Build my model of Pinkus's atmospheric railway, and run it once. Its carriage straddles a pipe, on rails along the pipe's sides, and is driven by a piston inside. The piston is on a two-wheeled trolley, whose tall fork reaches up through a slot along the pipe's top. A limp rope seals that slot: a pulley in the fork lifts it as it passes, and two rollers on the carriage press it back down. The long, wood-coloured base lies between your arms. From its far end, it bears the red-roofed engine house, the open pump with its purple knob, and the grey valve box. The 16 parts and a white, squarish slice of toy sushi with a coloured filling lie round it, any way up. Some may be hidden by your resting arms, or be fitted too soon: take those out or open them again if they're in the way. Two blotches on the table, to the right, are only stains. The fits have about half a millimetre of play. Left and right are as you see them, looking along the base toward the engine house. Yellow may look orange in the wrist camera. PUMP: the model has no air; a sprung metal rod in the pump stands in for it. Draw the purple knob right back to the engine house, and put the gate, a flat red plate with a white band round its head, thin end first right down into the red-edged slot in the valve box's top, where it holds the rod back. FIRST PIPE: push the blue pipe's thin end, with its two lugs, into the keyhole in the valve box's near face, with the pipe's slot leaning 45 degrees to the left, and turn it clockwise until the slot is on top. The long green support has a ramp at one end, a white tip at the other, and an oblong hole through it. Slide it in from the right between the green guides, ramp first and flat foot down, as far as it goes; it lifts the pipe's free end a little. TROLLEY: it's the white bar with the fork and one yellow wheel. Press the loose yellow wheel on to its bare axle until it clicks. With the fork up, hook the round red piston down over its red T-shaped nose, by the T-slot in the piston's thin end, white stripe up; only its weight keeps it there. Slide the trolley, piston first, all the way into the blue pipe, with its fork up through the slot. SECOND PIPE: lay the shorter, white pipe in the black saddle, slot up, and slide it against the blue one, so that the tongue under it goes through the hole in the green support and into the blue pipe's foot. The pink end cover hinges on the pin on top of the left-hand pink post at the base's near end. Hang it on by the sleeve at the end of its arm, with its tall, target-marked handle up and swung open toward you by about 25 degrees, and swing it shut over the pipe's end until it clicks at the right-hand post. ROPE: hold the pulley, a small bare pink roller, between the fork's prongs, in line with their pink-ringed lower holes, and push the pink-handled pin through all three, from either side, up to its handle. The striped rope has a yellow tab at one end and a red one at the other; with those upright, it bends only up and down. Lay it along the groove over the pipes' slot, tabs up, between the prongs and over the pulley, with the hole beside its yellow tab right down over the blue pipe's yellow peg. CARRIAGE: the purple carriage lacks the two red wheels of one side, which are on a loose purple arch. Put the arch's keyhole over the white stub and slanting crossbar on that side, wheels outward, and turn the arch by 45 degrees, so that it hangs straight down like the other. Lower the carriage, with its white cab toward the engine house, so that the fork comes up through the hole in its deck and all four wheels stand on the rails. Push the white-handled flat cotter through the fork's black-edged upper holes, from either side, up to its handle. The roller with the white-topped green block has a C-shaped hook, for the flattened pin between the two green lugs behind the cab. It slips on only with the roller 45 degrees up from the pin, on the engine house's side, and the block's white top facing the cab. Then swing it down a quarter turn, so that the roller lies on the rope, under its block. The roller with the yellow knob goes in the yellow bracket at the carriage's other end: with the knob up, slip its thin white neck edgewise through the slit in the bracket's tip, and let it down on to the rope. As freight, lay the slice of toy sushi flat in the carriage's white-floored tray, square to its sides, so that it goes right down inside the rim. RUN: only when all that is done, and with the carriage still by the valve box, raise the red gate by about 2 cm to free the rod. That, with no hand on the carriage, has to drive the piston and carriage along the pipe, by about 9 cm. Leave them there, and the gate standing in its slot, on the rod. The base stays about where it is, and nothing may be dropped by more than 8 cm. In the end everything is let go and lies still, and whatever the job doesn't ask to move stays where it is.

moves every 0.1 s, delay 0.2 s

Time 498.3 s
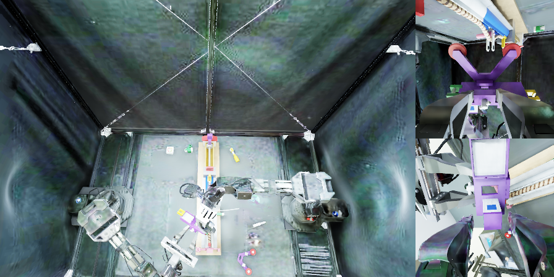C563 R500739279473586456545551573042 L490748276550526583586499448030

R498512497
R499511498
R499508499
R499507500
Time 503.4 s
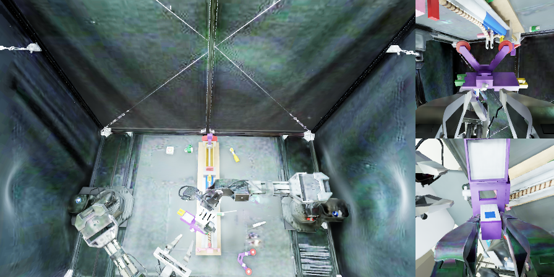C563 R499743277475586456545550574022 L484745266550525583586499449039

hold
R498501505498499500490 L502500499497500500493
R496502511497497501490 L504500498495500498493
R495504516496496501490 L506500498493500497500
R494505520496496501490 L506499499493499497500
R494505519496496501490 L507499500493499497500
R494504517496496501490 L507499501492499496500
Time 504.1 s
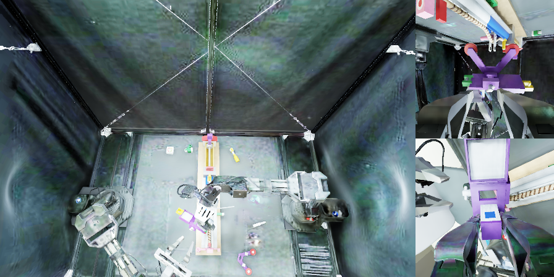C563 R498743280475584453541553574022 L485746265551529581585496448033

R496503513496497501490 L506500503494498497500
R496504513496497501490 L506498503494498497500
R495504515496496501490 L507498502493498497500
R495504517496495501490 L508498502493498496500
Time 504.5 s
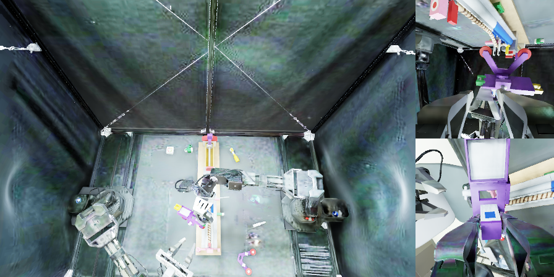C563 R496744285476582448537557573022 L487746264552533579585490448033

R495503518495496501490 L508498502492498496500
R495504518495496501490 L508498503492498496500
R495503518495495502490 L508499502492498497500
R496503514496496501490 L506498503494499497500
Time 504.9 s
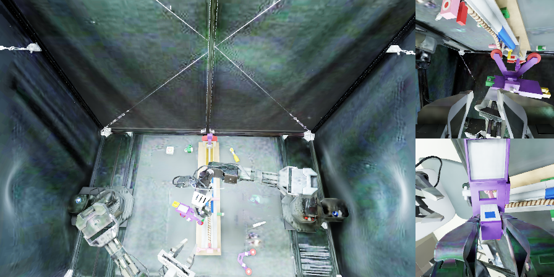C563 R495745290478579443532561573022 L489746263553537576585483450033

R497502514496497501490 L506498503494499497500
R496501514496496502490 L507497502493498496500
R495502516495495502490 L508496503492498496500
R495503518495496502490 L508496503492498496500
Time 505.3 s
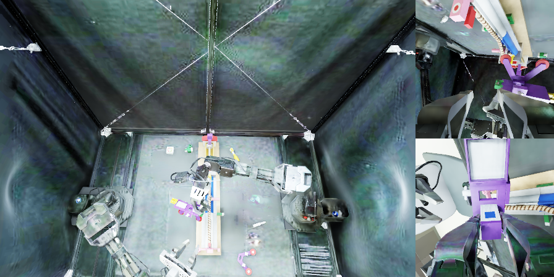C563 R493746294479576439527565571022 L491747262554541574584479451033

R495502518495496502490 L508497502492498496500
R495502518495495502490 L508495502492498496500
R497501514496496501490 L507496504493498496500
R499501509 L510496502490498495500
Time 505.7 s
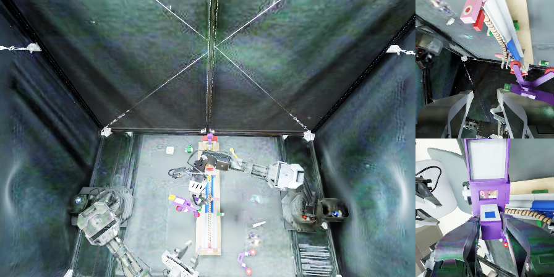C563 R491748300481573434522569569022 L493747261554545571584472453033

R501498504 L514496500486497493500
R501498501 L514495499485497493500
R500498502 L515495500485497493500
R501498502 L516495498484497493500
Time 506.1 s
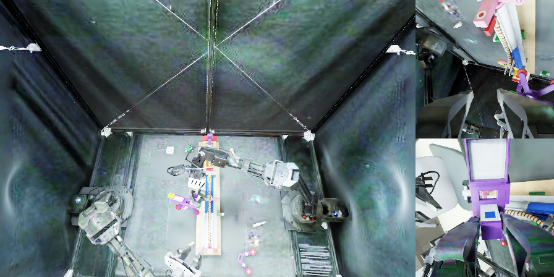C563 R490748302482571432520570569022 L496747259556550566583463458033

R501498502 L516495499485497493500
R501499502 L516495499485497493500
R501500502 L517496498484497493500
L516496498485497493500
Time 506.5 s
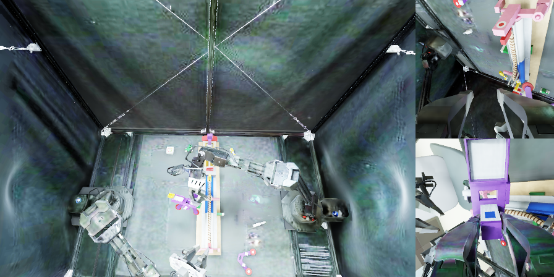C563 R490748302482571432520570568022 L501747257558557558581452466033

L517496498485496494500
L518496498484496494500
L517497498484496494500
L517499498485496494500
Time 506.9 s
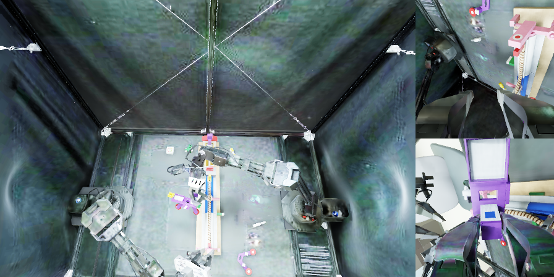C563 R490748303482571432519571568022 L506747255561562550578442477033

L518499497485496494500
L518499497485496494500
L518500498485496494500
L518501497485496494500
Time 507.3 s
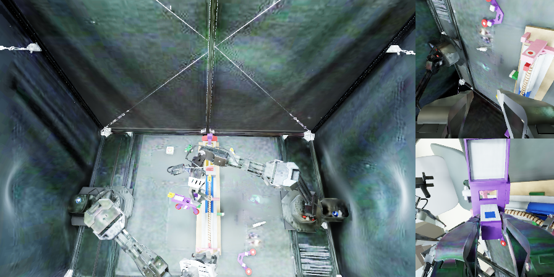C563 R490748303482571432519571568022 L511747253563566541575434490033

L519501497484496494500
L518502498484496495500
L518503497485495495500
L518504498485495496500
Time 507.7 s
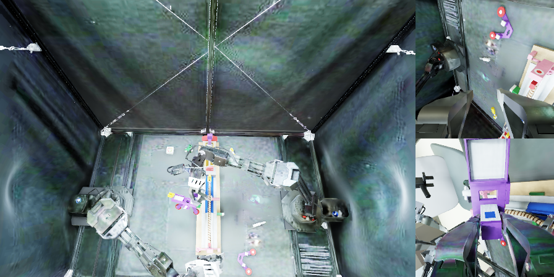C563 R490748303482571432519571568022 L517748251566568532571430504033

L513501499489496497500
L513503500489496497500
L513506499487496497500
L515507498486496497500
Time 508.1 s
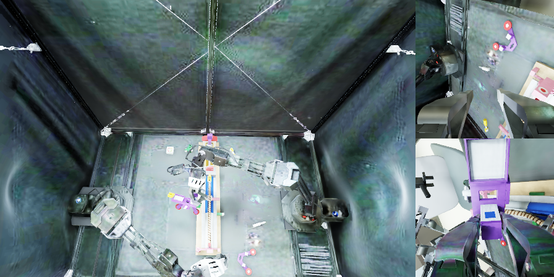C563 R490748303482571432519571568022 L521750249567570525568429516033

L513505500488496497500
L511508500488495498500
L511509500487495498500
L511511500487495499500
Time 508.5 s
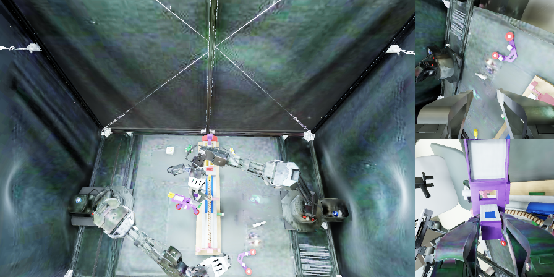C563 R490748303482571432519571568022 L525753247568571518566430528033

L510511502488495499500
L508512502488495500500
L507514502488495500500
L507517502488494500500
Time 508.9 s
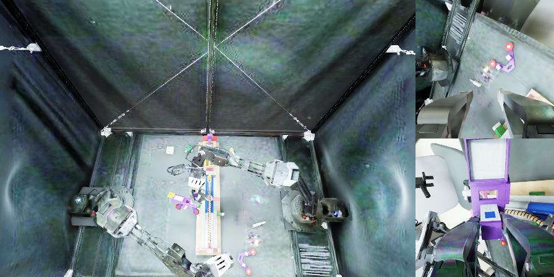C563 R490748303482571432519571568022 L528757246568572511564434540033

L506515503489495500500
L506515503489495501500
L506515503488494501500
L506517503487493501500
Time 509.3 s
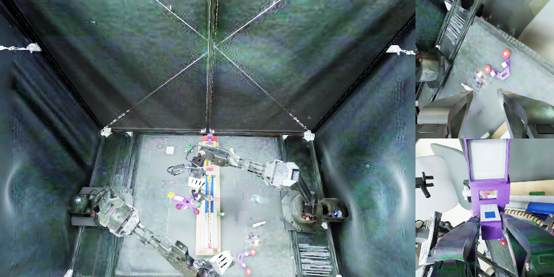C563 R490748303482571432519571568022 L530762244568573505562440550033

L505515504489494501500
L505514504489494501500
L505515503488494501500
L506516502487493501500
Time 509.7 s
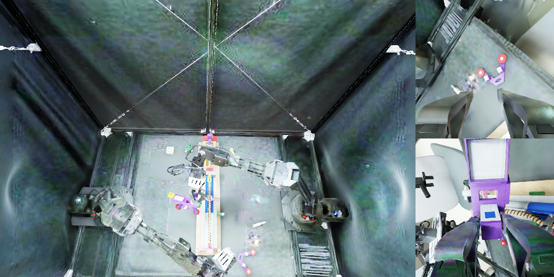C563 R490748303482571432519571568022 L531767244567574499559447561033

L505514503489494501500
L505514503489494501500
L505515503488493501500
L506517503487492501500
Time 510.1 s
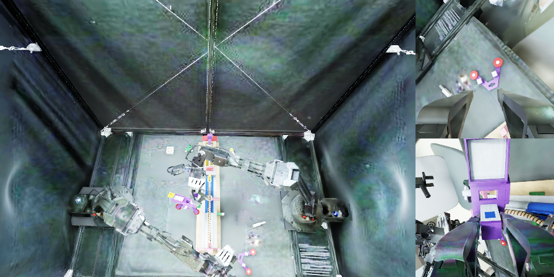C563 R490748303482571432519571568022 L533772243566575494556456570033

L505514504490493501500
L505512504490493501500
L505512503489493501500
L505514503489493501500
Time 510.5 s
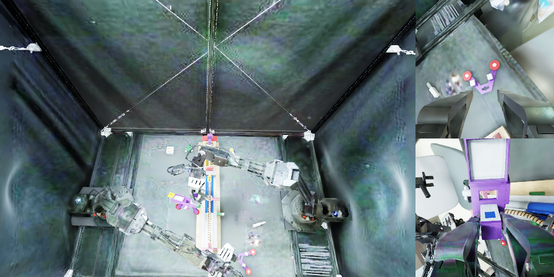C563 R490748303482571432519571568022 L534777242566575489551466579033

L505512504489494501500
L505511504490494501500
L505509504491494500500
L504509504492494500500
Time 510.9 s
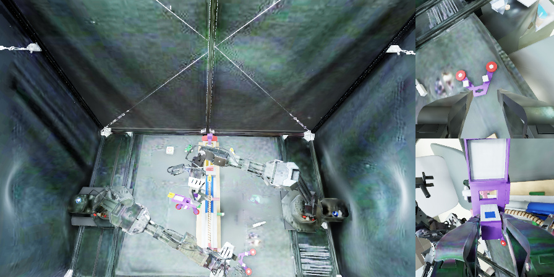C563 R490748303482571432519571568022 L536781241566574485547476585033

L504509504493495501500
L504507505493495501500
L504506506493495501500
L504504505494495500500
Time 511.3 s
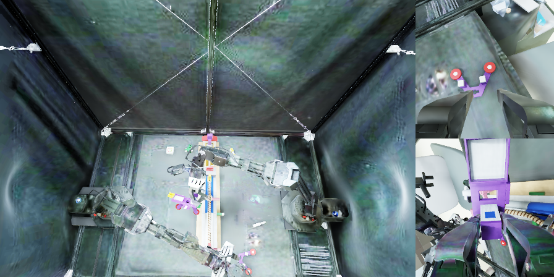C563 R490748303482571432519571568022 L537785241566573482543483589033

L503504505495496500500
L503505504495496500500
L503504505495496500500
L503504506495496500500
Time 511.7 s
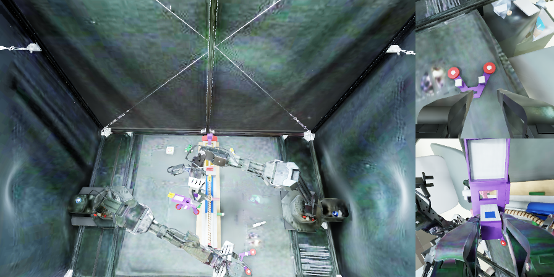C563 R490748303482571432519571568022 L537787241566573480540488591033

L503505506495496501500
L503504505495496500500
L503503505495496500500
L503503504495496500500
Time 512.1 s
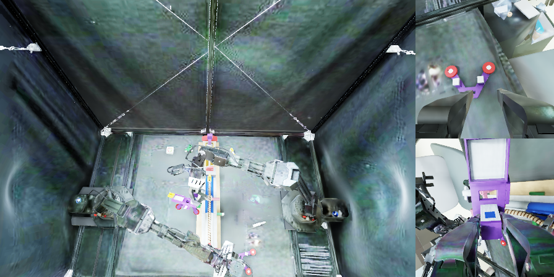C563 R490748303482571432519571568022 L538789240566572479538493592033

L504503505495496500500
L503505505495496501500
L503503506495496500500
L502501506497497500500
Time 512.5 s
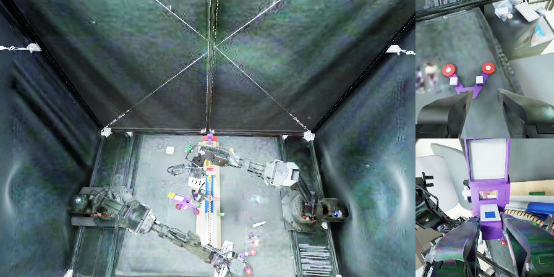C563 R490748303482571432519571568022 L538790240566571478535497594033

L502498505498498500500
L502498506
L502499506
L503497506
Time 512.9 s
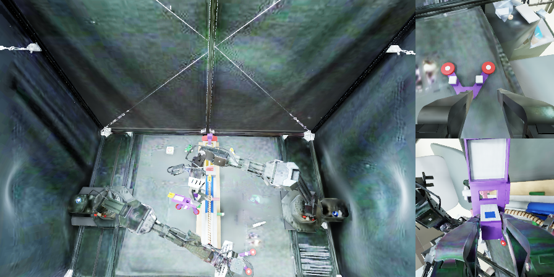C563 R490748303482571432519571568022 L538791240566571477534499594033

L502498505
L501498503
hold
L500498499
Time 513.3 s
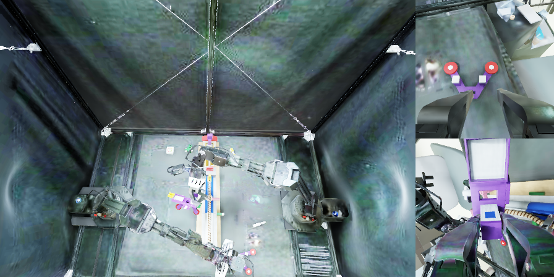C563 R490748303482571432519571568022 L539791241566571477532500595033

L500497499
L500497499
L500497500
hold
L501498500
L501497499
L501498500
L501498500
L500497499
L500498499
hold
L501498500
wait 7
L505506498
L510511498500500501500
L512516497501500503500
L510521499501499504500
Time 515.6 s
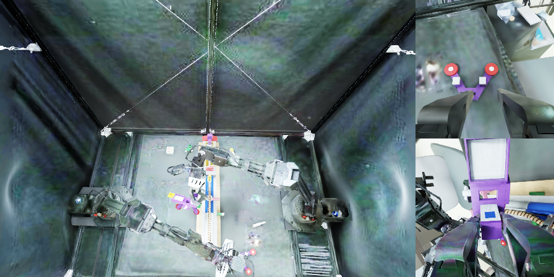C563 R490748303482571432519571568022 L540790241567571477533500595033

L508521499501499503500
L506519499
L506517500
L505517500
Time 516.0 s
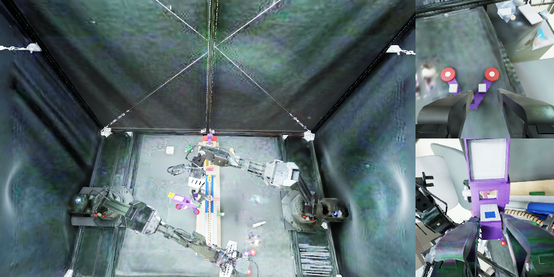C563 R490748303482571432519571568022 L544793240566572477532500595033

L505516500
L505517501
L503515502
L501512502
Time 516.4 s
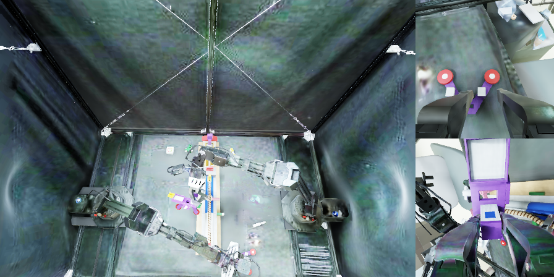C563 R490748303482571432519571568022 L545796239566572477532500595033

L500511502
L500510502
L500510502
L500510502
L500508501
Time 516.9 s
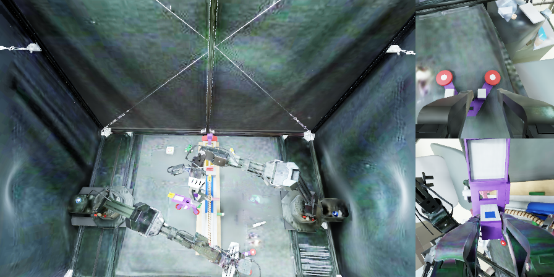C563 R490748303482571432519571568022 L546797239566572478532500595033

L500505501
L500502501
hold
hold
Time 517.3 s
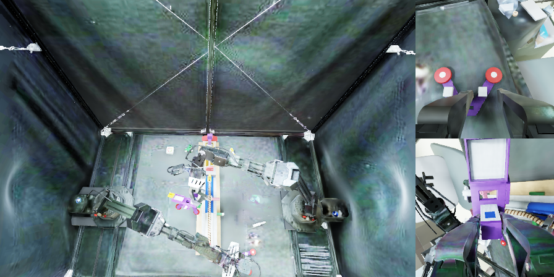C563 R490748303482571432519571568022 L546799239565573478532500595033

hold
L500500500500500501468
L500500500500500500468
L500500500500500500482
L500500500500500500490
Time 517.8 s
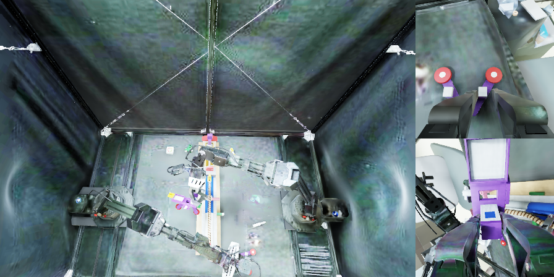C563 R490748303482571432519571568022 L546799239565573478532500595015

L500501500500500500490
L500501500500500500490
L499501501
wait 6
R504501497500498500490 L499494500
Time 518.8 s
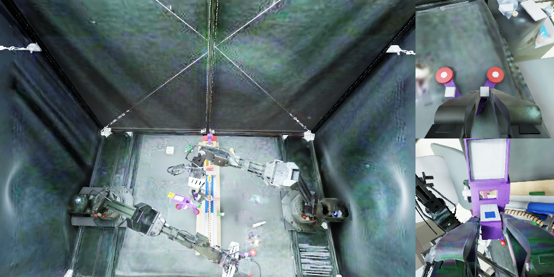C563 R490748303482571432519571568022 L546799239565573478532500595011

R508502494500495500490 L499488500
R511502491500492500490 L499482500
R513501489500491500490 L499478500
R513500487500491501490 L501472500
R509499490501493501490 L501475499
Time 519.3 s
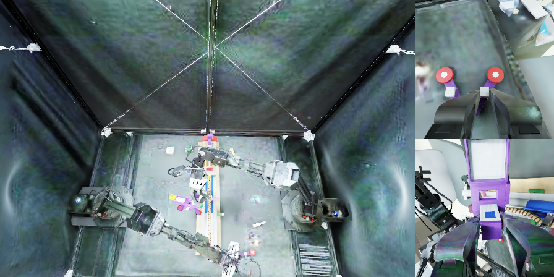C563 R492749302486571431516571569022 L545798240564574479532500595011

R509497491501494501490 L499475500502501499490
R510498491500494500490 L496475502504502500490
R511498490500493500490 L495472503504502500490
R511499490500493501490 L494471502504502499490
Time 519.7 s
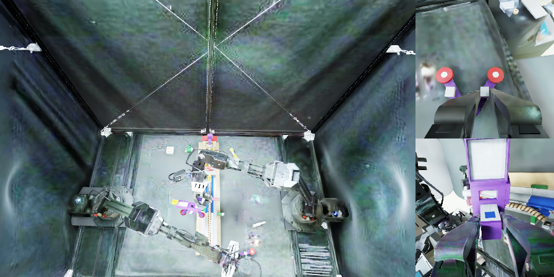C563 R495750299491571430510571570022 L544795241562576480532499595012

R511498490500493501490 L492472502505502499490
R511498490500493501490 L491474501506503499490
R510498491500493500490 L492477499504503499490
R510498491501493500490 L491478498504503500490
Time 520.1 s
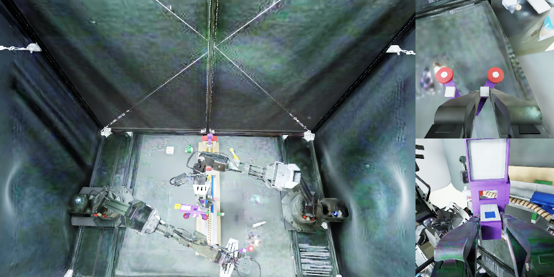C563 R498751296497571429505571570022 L542789244561578484533493594012

R510499490500493500490 L489478498505503500490
R511499490500493501490 L488478499506503501490
R511499489500493501490 L488478499506503501490
R511499490500493500490 L488477500506503500490
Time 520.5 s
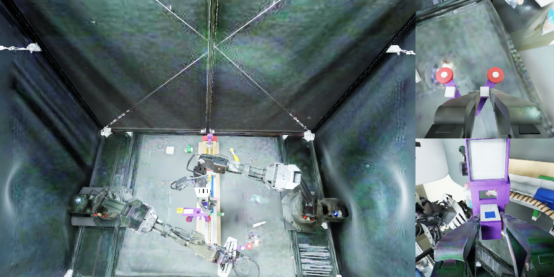C563 R501752294502571429500571571022 L539785246559580488535488593012

R511499489500492500490 L488478500506503500490
R510499491500493500490 L490481498505503500490
R510499491500494500490 L490480499504503500490
R511499491500493501490 L489480499505503501490
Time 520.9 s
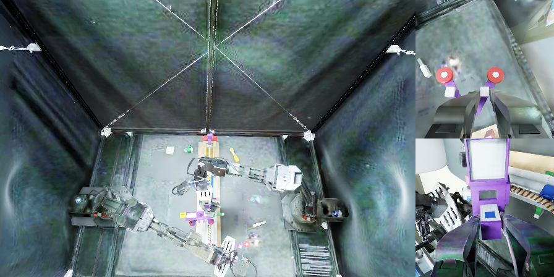C563 R504752291508570429494571570022 L535781248557582493537482591012

R511499490500493501490 L488478500506503501490
R512499490501492500490 L488479500506503501490
R512500490501493500490 L488477500505504500490
R512499490500492500490 L488478501505503500490
